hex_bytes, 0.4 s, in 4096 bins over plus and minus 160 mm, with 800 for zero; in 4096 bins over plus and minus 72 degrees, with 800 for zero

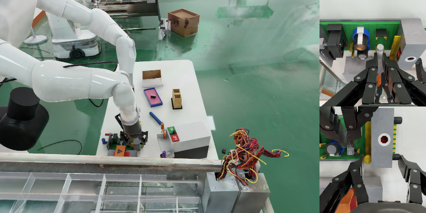R -114 838 725, 4 97 26, 100 -3 -3, 54. L -160 825 762, -1 85 -53, 100 0 -2, 8. Camera 876, -1 64 77, 100 1 0

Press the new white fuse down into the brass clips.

80080080080080080095984D80E861800800800FFF
